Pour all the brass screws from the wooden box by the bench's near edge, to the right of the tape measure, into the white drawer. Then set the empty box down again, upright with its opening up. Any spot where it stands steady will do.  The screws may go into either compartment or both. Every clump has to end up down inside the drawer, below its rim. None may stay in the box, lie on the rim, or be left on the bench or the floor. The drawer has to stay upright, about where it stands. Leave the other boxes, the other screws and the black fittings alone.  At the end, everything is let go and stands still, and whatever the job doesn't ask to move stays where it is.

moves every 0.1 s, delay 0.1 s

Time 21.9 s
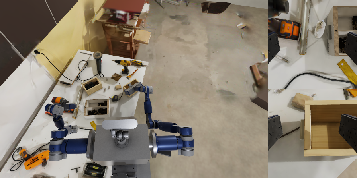C558 R489803441460577550578500563079e537773339 L370784380503589545600495504086e371784330

R507477490
R501493498
hold
hold
hold
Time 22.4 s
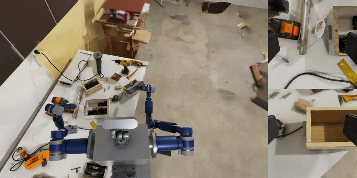C558 R491794438460576550578499563086e537773339 L370784380503589545600495504086e371784330

hold
hold
hold
hold
hold
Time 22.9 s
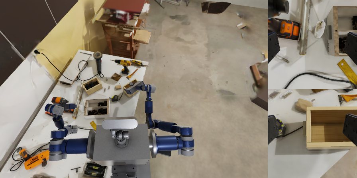C558 R491794438460576550578499563086e537773339 L370784380503589545600495504086e371784330

hold
hold
hold
hold
hold
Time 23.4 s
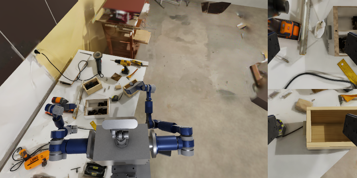C558 R491794438460576550578499563086e537773339 L370784380503589545600495504086e371784330

done
